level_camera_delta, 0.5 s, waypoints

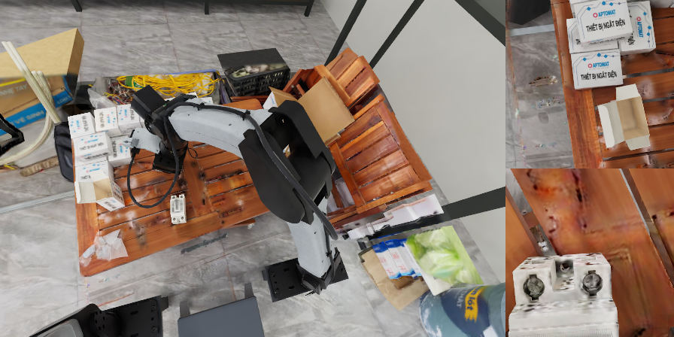R -153 558 290, -27 96 9, 8 -7 99, 61. L -328 278 154, -11 88 47, 97 -1 24, 98. Camera 583, 13 88 45, 99 -15 0

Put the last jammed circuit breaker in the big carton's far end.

R500493492493494512501 L500500500500500500501
